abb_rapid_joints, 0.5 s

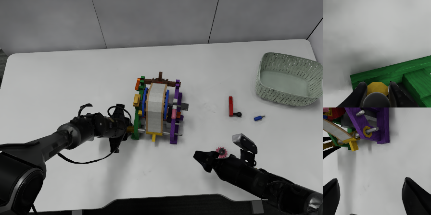R joints 39 73 -13 -25 -17 88, 205 -104 121, 53 60 -61, -13 -65 -75, 61. L joints -21 104 -50 -28 18 -76, 330 125 51, 30 -30 -91, 92 -15 35, 20. Camera 14 11 861, 43 0 -90, -4 -100 -2
T_ROB_R: MoveAbsJ [39.0,72.8,-13.2,-25.0,-17.5,88.1], vmax, fine, tool0;
T_ROB_R: g_MoveTo 61.2;
T_ROB_L: MoveAbsJ [-21.0,103.5,-49.6,-27.8,17.6,-76.0], vmax, fine, tool0;
T_ROB_L: g_MoveTo 19.9;

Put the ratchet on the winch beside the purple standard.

T_ROB_R: MoveAbsJ [41.8,74.2,-16.7,-31.5,-6.6,57.4], vmax, fine, tool0;
T_ROB_R: g_MoveTo 60.3;
T_ROB_L: MoveAbsJ [-21.0,103.5,-49.6,-27.7,17.6,-76.1], vmax, fine, tool0;
T_ROB_L: g_MoveTo 0.0;
